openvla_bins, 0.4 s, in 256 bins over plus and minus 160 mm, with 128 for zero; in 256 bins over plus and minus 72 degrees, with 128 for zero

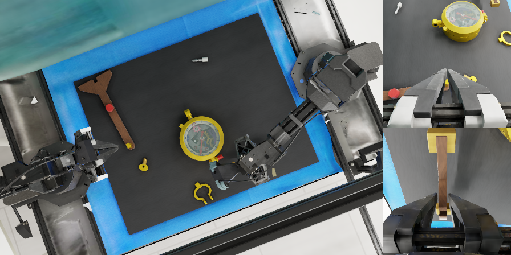R 198 97 1268, 22 0 98, -43 -90 9, 12. L -224 59 1159, 76 -24 60, 36 93 -8, 0. Camera 1361, 0 -8 -100

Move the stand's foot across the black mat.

134 132 150 128 128 131 0 128 128 128 128 128 128 0
